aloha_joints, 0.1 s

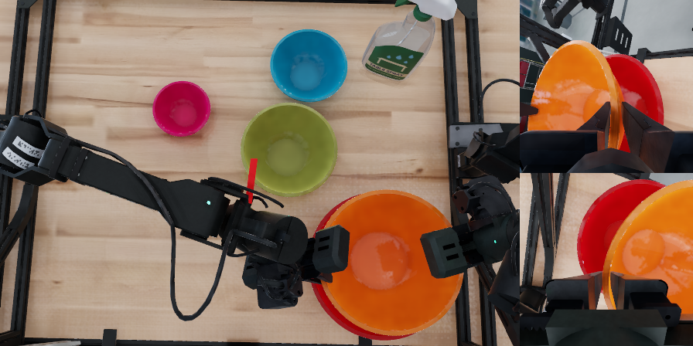R joints 59 71 75 -85 7 133, -173 -335 224, -7 18 -98, -25 95 19, 10. L joints -18 129 116 -23 9 66, -223 -132 203, -40 -71 -58, -20 69 -70, 11. Camera -193 -28 929, 18 0 -98, 2 -100 1
[-0.319, 2.243, 2.024, -0.399, 0.152, 1.147, 0.14, 1.025, 1.241, 1.306, -1.483, 0.115, 2.328, 0.12]

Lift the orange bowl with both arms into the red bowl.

[-0.313, 2.307, 2.135, -0.437, 0.170, 1.164, 0.00, 1.083, 1.214, 1.266, -1.486, 0.115, 2.387, 0.00]
